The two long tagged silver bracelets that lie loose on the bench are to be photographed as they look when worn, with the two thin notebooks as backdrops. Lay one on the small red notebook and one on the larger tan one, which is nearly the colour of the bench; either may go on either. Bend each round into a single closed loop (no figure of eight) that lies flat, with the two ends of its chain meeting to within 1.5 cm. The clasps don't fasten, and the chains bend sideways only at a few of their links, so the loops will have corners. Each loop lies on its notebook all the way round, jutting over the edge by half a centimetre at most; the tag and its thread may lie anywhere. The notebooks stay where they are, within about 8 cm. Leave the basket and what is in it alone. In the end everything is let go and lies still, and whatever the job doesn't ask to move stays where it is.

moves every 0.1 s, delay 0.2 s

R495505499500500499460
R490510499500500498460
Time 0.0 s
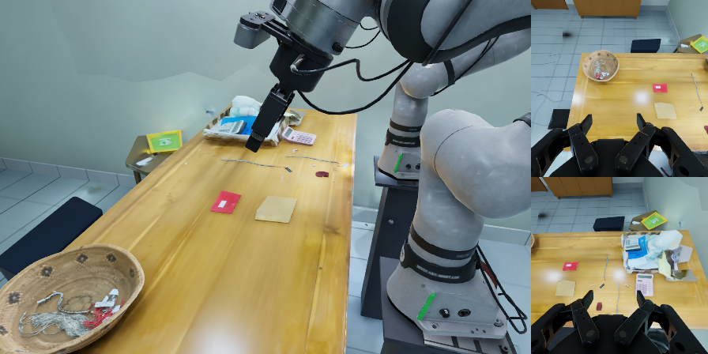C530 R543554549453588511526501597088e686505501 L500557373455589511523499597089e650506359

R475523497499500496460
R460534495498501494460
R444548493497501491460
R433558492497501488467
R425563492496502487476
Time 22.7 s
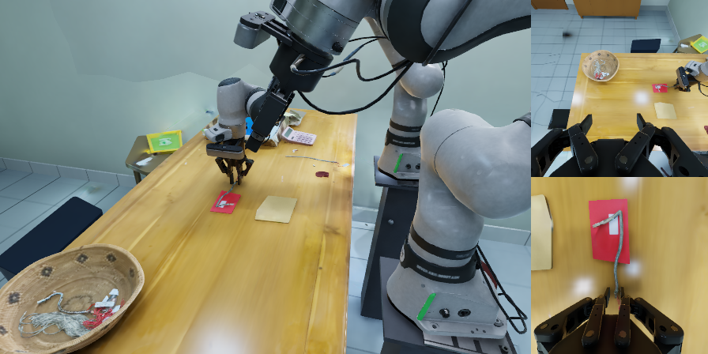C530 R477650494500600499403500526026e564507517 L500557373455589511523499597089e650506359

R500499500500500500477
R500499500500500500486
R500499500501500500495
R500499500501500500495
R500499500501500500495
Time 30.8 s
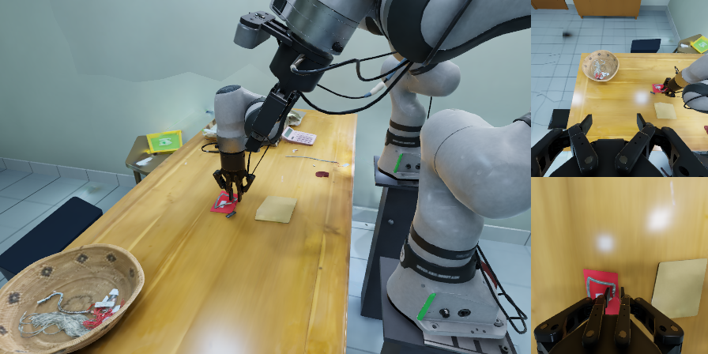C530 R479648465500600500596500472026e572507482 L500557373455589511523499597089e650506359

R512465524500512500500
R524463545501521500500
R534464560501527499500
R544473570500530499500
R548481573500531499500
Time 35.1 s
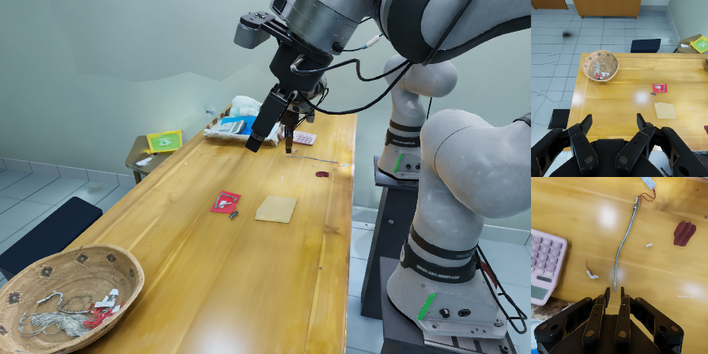C530 R527645549500600500497500400026e587488510 L500557373455589511523499597089e650506359

R501514503
R500513503
R499511503
R499511503
R500510502
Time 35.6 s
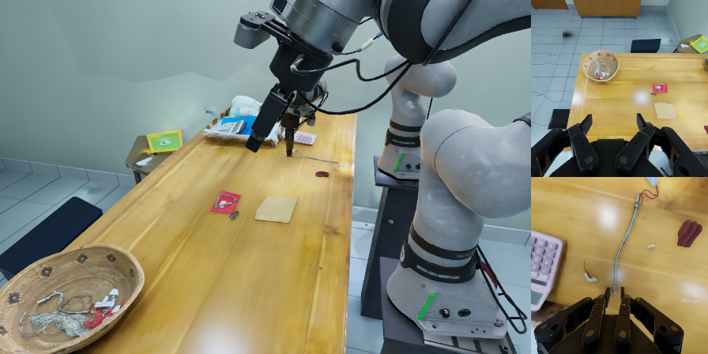C530 R527647549500600500497500400026e585489510 L500557373455589511523499597089e650506359

R500510502
R500510502
R500509502
R500509502
R501508502
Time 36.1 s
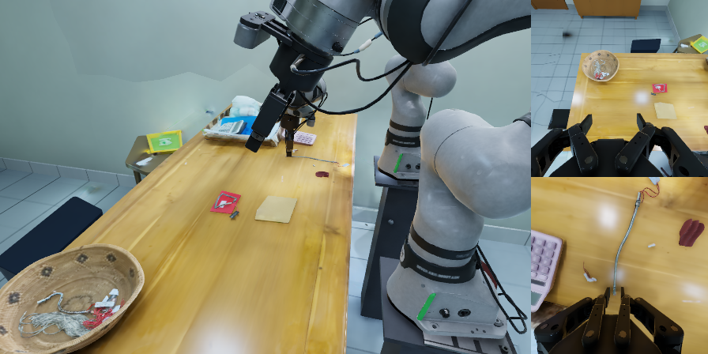C530 R527648549500600500498500400026e583490510 L500557373455589511523499597089e650506359

R501507502
R500505502
R500503501
hold
hold
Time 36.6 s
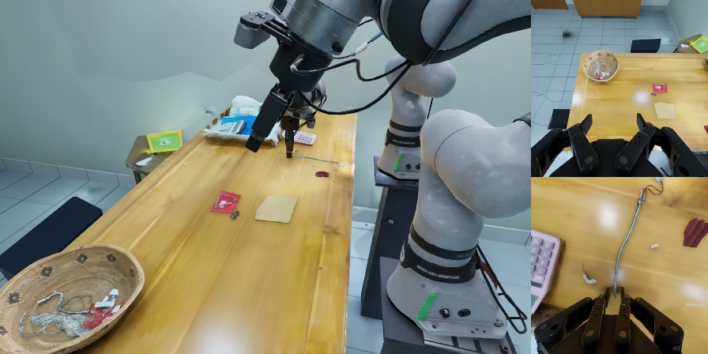C530 R527650549501600500498500400026e582491509 L500557373455589511523499597089e650506359

hold
hold
R500499499500500500474
R500499499500500500474
R500499499500500500477
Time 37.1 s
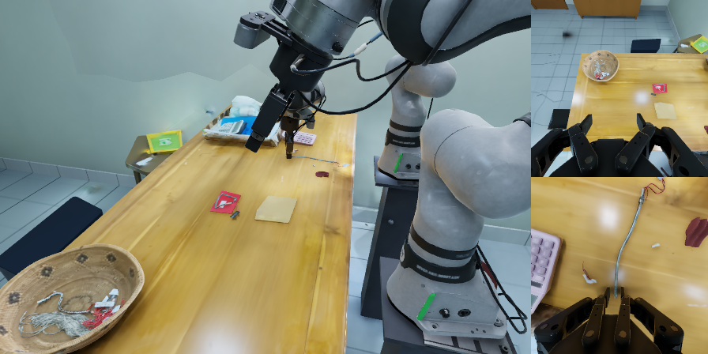C530 R527650549501600500499500400019e581492509 L500557373455589511523499597089e650506359

R501499499500500500486
R501499499500500500495
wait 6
R501493499
R501488499
R497484498500498500496
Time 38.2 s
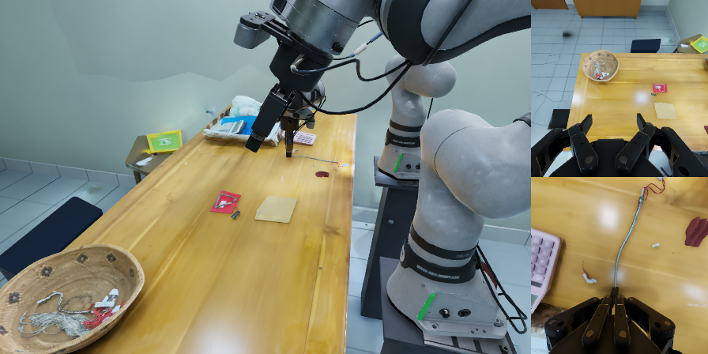C530 R527650550500600501499501400005e582491509 L500557373455589511523499597089e650506359

R495483495499497500496
R487477490498489500496
R480472486498482499496
R469471480498473498496
R461472477498467498496
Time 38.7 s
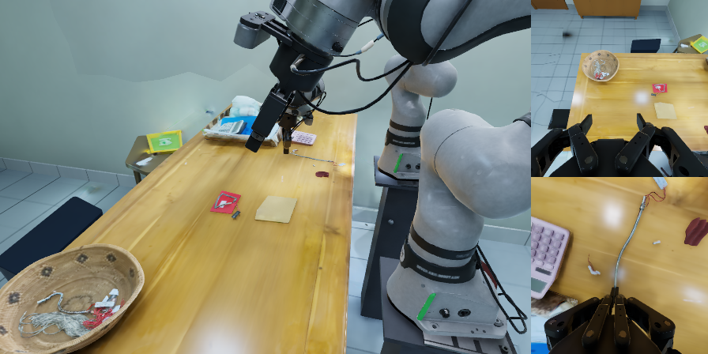C530 R522644548499600502512502401005e585489509 L500557373455589511523499597089e650506359

R459480473498462498496
R461489471498460498496
R468496468499459497496
R474501469500459497496
R481504471501459496496
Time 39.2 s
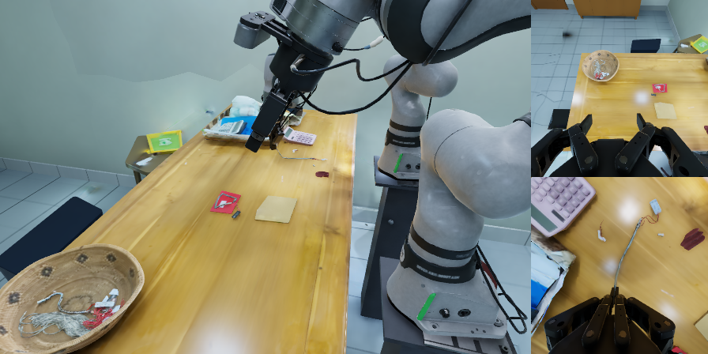C530 R507636536497600500556502417005e587488508 L500557373455589511523499597089e650506359

R486506472501459496496
R491506471501458496496
R495506470501458496496
R499505468501458496496
R502504466501459496496
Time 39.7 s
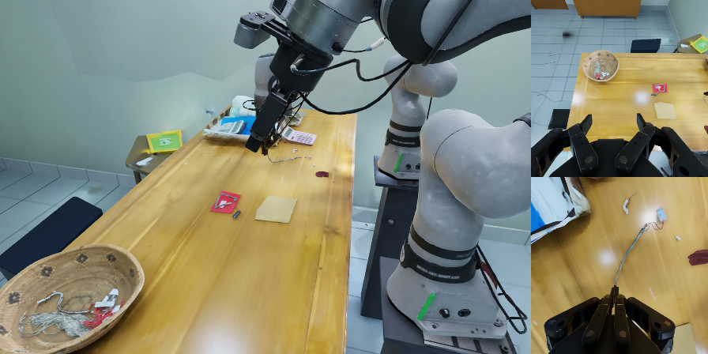C530 R502637524497600500588503452005e586489506 L500557373455589511523499597089e650506359

R506503461501459497496
R509502457500459497496
R514501450500462497496
R519499444500465498496
R523499441500474498496
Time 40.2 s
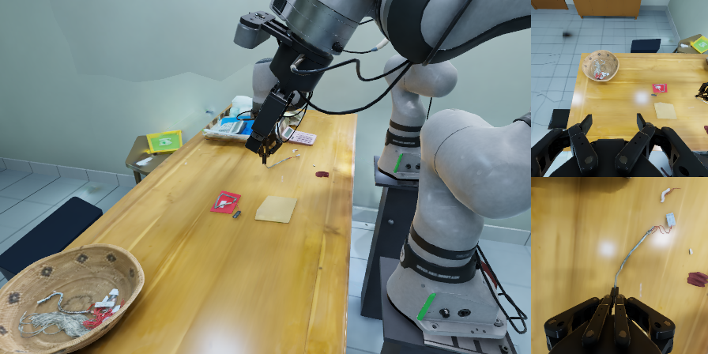C530 R503638505499600500600501506005e587489503 L500557373455589511523499597089e650506359

R525498438501482498496
R521499438501497499496
R516499438501509499496
R508504439501519499496
R500508440501524499496
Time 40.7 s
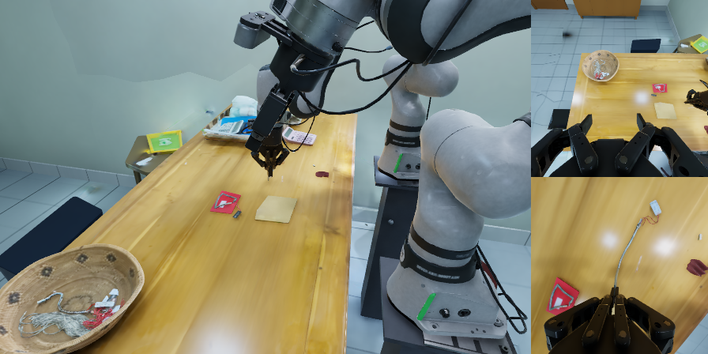C530 R508638482499600499598501520005e589489498 L500557373455589511523499597089e650506359

R492515441501523499496
R487523440502520498496
R486528444502515498496
R487530448502511497496
R489526460501507497496
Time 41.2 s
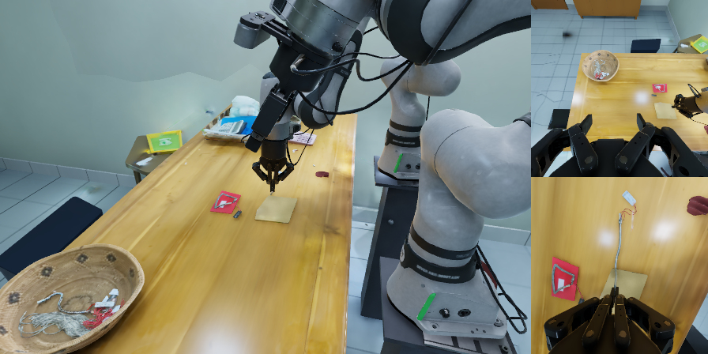C530 R508639459498600499600502496005e589491490 L500557373455589511523499597089e650506359

R491521472501505497496
R494515485501504497496
R497511493501503497496
R499508497501503497496
R501507498501503497496
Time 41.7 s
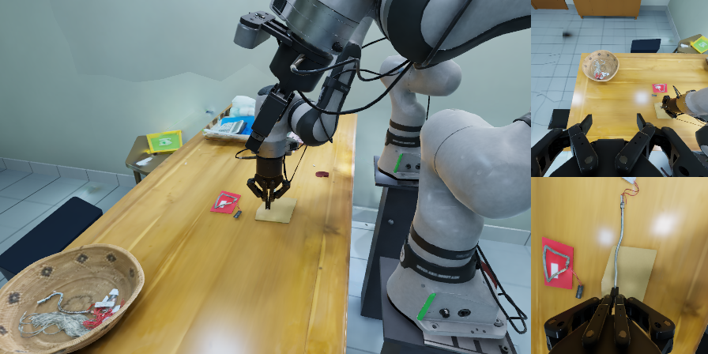C530 R505645449497600499600503492005e584497482 L500557373455589511523499597089e650506359

R502506498501502497496
R502507498501502497496
R502506498501502497496
R501505499
R500503499
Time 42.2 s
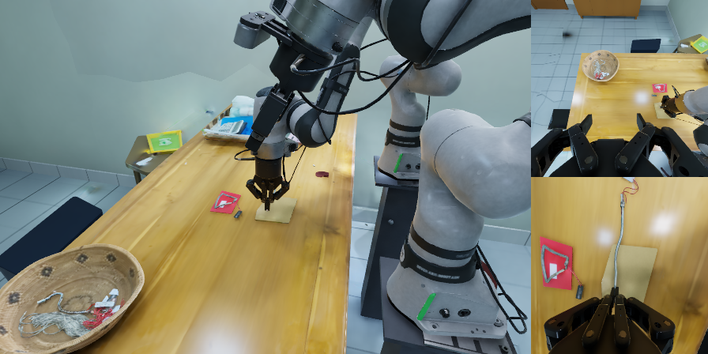C530 R505646448499600500600501490005e583498482 L500557373455589511523499597089e650506359

hold
hold
R500498502
R500498502
R501498501
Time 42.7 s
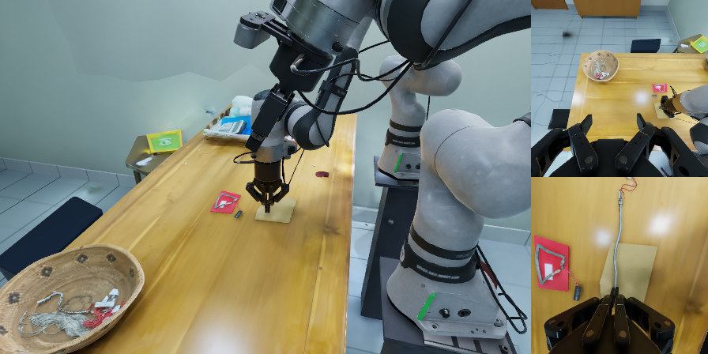C530 R505647448500600500599500489005e583499481 L500557373455589511523499597089e650506359

R501499501
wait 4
R501499498
R501500495
R500502489
R499503483
R499504478500498500496
R499506475500495500496
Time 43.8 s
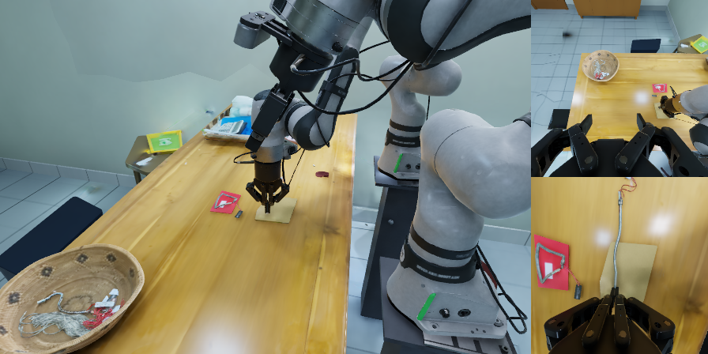C530 R506646446500600500599500490005e583499480 L500557373455589511523499597089e650506359

R501507477500490500496
R502507479500485500496
R502507484500479500496
R502505488501475500496
R503505494501470500496
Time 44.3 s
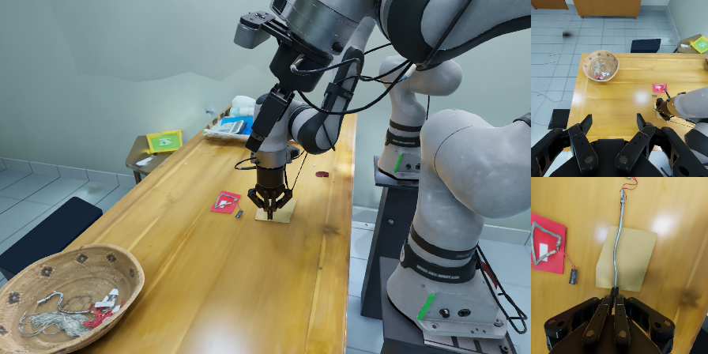C530 R508647438500600500600500501005e583500478 L500557373455589511523499597089e650506359

R505504499501465500496
R506505503500462500496
R508504507500460500496
R510504510500460500496
R511503511499460501496
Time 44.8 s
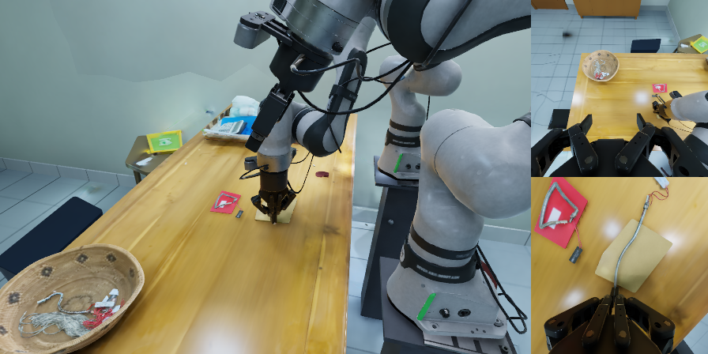C530 R510648436501600501591499540005e583500479 L500557373455589511523499597089e650506359

R511500511499459501496
R510498511498459502496
R510498513498459502496
R510498514498459502496
R509498515498459502496
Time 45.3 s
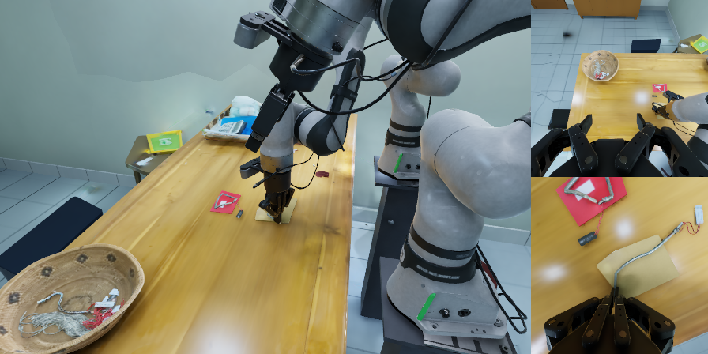C530 R514649439502600501558498582005e581499483 L500557373455589511523499597089e650506359

R508498515498459502496
R507498515498459502496
R506498515498459503496
R504498515498459503496
R503498515498459503496
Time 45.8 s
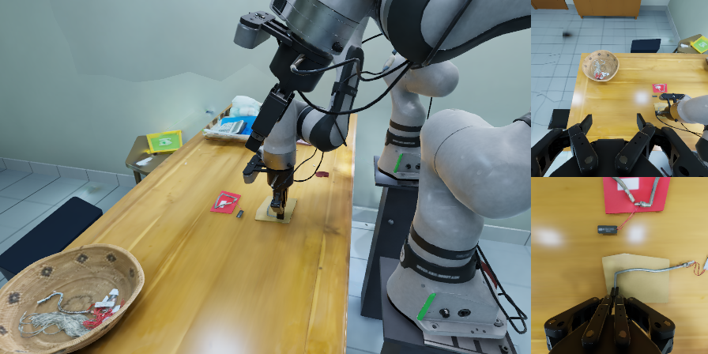C530 R515649444503600501517498599005e580498488 L500557373455589511523499597089e650506359

R502498514498464502496
R501498512498468502496
R501498509498476502496
R501498506499482503496
R501498504499488503496
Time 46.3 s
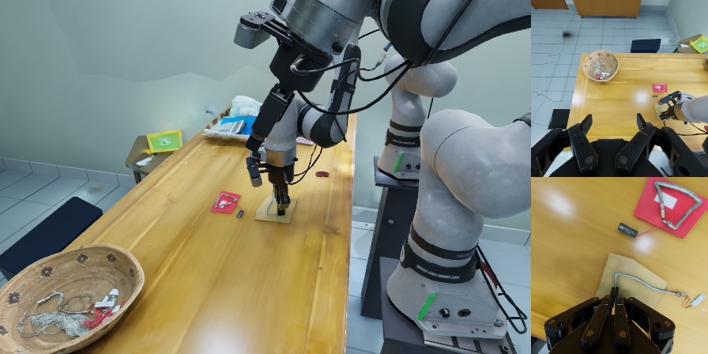C530 R516649448502600501477500597005e579497492 L500557373455589511523499597089e650506359

R501498502499492503496
R501498502498495502496
R501498501498496502496
R501498501498496502496
R501498501499497502496
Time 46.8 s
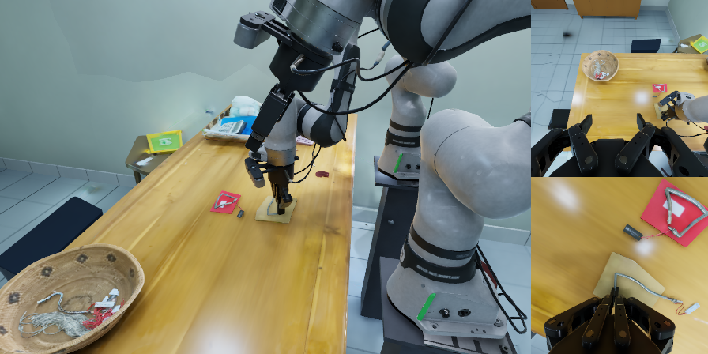C530 R516649449502600501469499595005e579496493 L500557373455589511523499597089e650506359

R501498501
R501498500
R500498499
R499498499
R498499499
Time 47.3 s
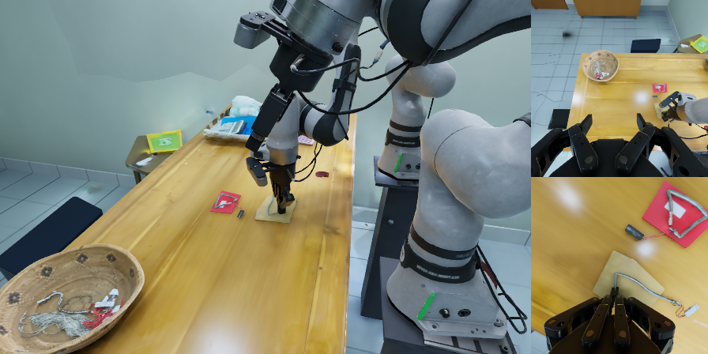C530 R516649449500600500466500594005e579496494 L500557373455589511523499597089e650506359

hold
hold
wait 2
R499501500500500500522
R499501500500500500522
R499501500500500500520
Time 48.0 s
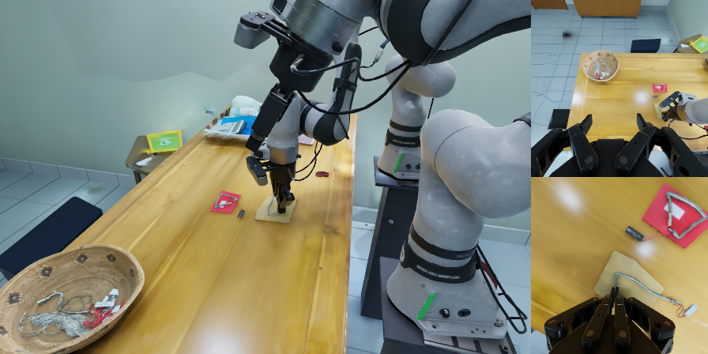C530 R516648449500600500466500594006e579496494 L500557373455589511523499597089e650506359

R499501500500500500511
hold
hold
hold
hold
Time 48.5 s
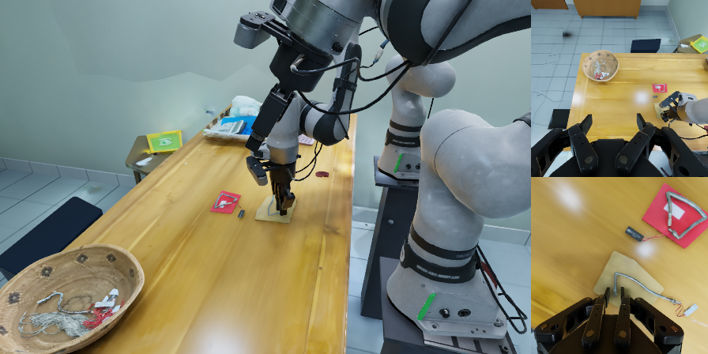C530 R516648449500600500466500594026e580495495 L500557373455589511523499597089e650506359

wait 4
R499491502500497500500
R499481504500494500500
R497473517500478500500
R497466530500463500500
R499469546501453499500
R502474556502448499500
R504485560502445499500
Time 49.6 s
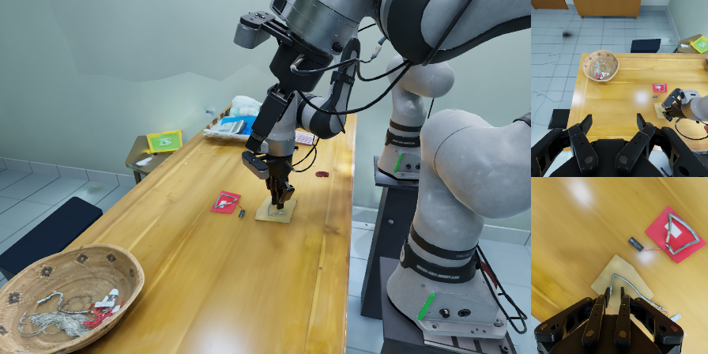C530 R512642454499600498440500580026e581493499 L500557373455589511523499597089e650506359

R506493559502444499500
R506503554502444499500
R505511550501445499500
R505517535500456499500
R504522522500466500500
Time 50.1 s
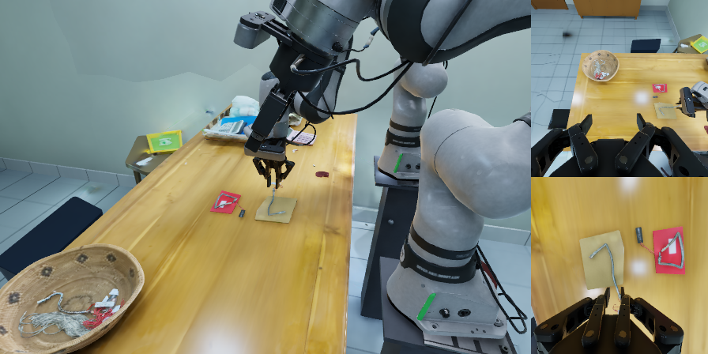C530 R510641477500600500403500523026e583490509 L500557373455589511523499597089e650506359

R504522508499480500500
R503521499499489500500
R502516497499494500500
R500512498499497500500
R499509498
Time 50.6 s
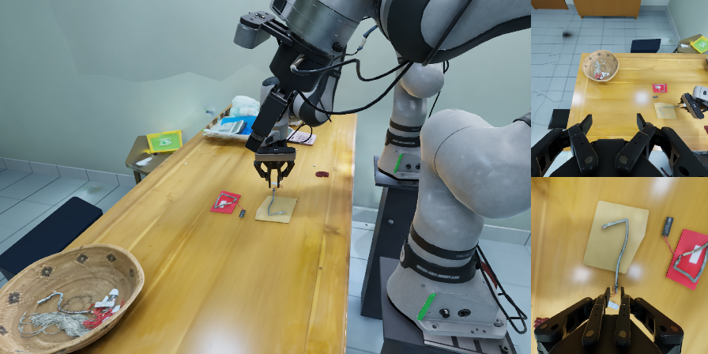C530 R511648483501600500400501495026e579493513 L500557373455589511523499597089e650506359

R498507498
R497505498
R497504498
R497503498
R497502497
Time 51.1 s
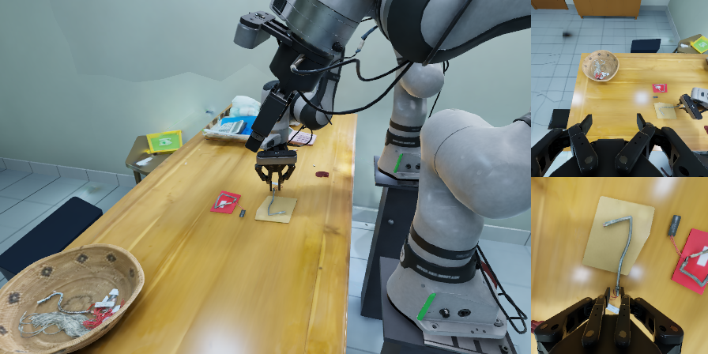C530 R512649483501600500400501494026e578494513 L500557373455589511523499597089e650506359

R497502497
R497502497
R498502498
R499501499
hold
hold
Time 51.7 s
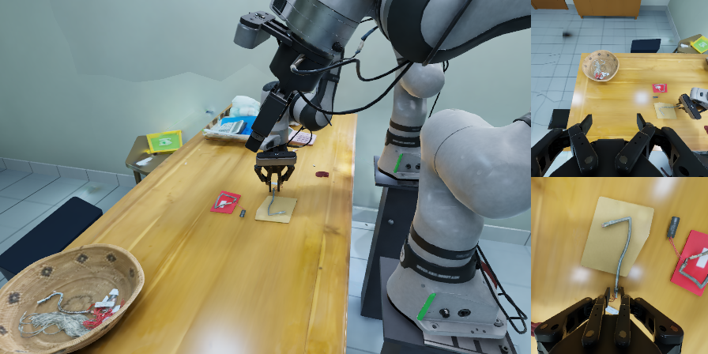C530 R511650482500600500400500494026e577494513 L500557373455589511523499597089e650506359

hold
hold
R500500500500500500474
R500500500500500500474
R500500500500500500477
R500500500500500500487
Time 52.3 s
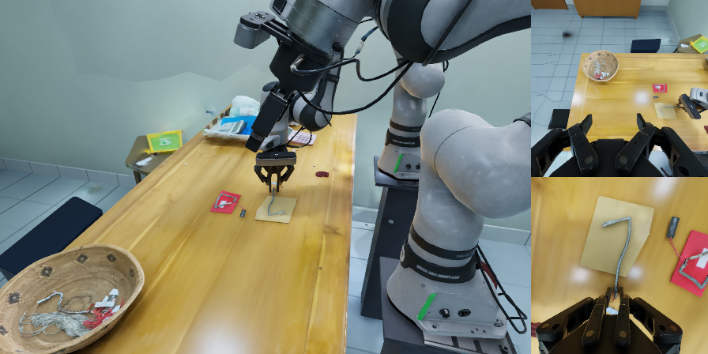C530 R511650482500600500400500493009e577494512 L500557373455589511523499597089e650506359

R500500500500500500495
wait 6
R501499500500502500496
R502499500500504500496
R504498500500509500496
R506497499500514500496
R510496497500521500496
R513494497500526500496
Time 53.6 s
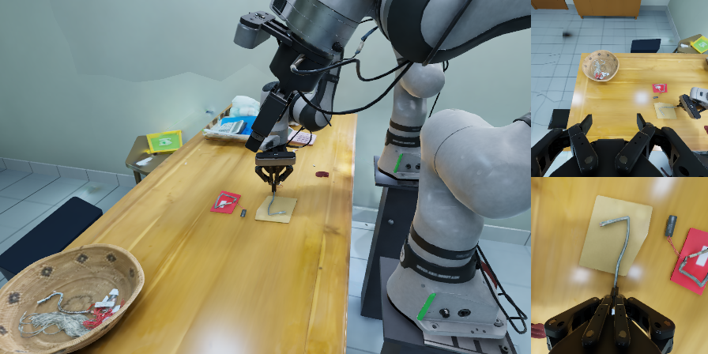C530 R511650483500600500400500498005e577494512 L500557373455589511523499597089e650506359

R517494495500533500496
R521493495500538500496
R524493494500542500496
R525493493500543500496
R525493493500544500496
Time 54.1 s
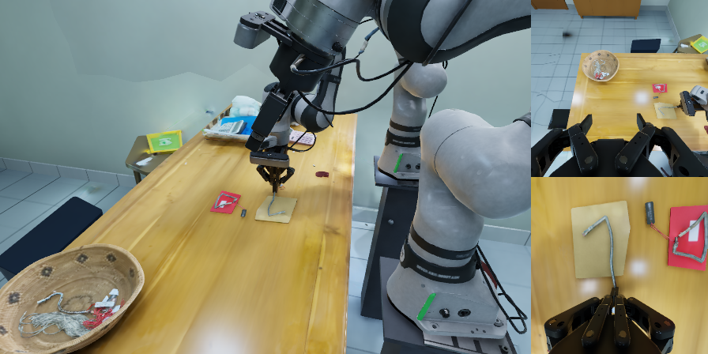C530 R513650481500600500407500536005e578493509 L500557373455589511523499597089e650506359

R524493492500544500496
R523493492500544500496
R522493491500544500496
R521493491500544500496
R520493490500544500496
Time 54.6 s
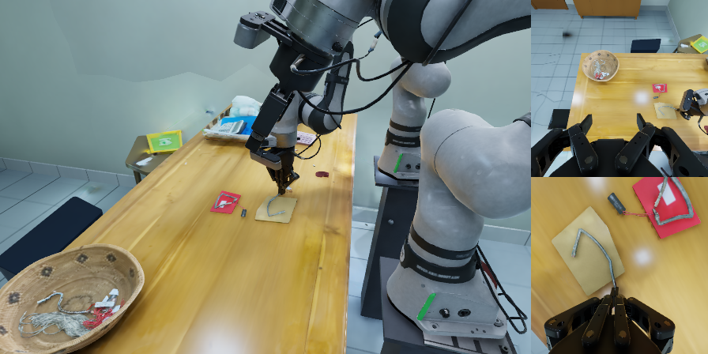C530 R519650477500600500442500581005e582492504 L500557373455589511523499597089e650506359

R518493489500544500496
R518493489500544500496
R516494488500544500496
R515494488500545500496
R514494487500545500496
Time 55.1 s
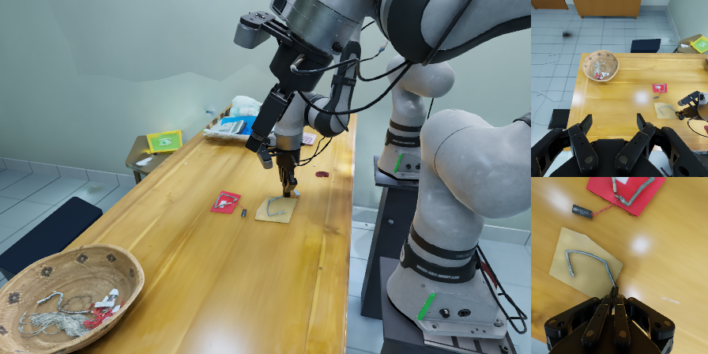C530 R522650472500600500486500599005e584491499 L500557373455589511523499597089e650506359

R514495486500544499496
R513496485500544499496
R512497485499544499496
R509497486499544499496
R506497486499544499496
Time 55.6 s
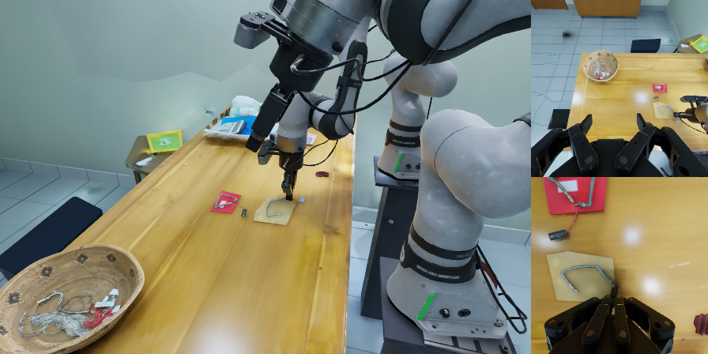C530 R524649467499600500539500592005e586491495 L500557373455589511523499597089e650506359

R503497486500545499496
R501498486500545499496
R500499486500545498496
R499501486500544498496
R498502487500544497496
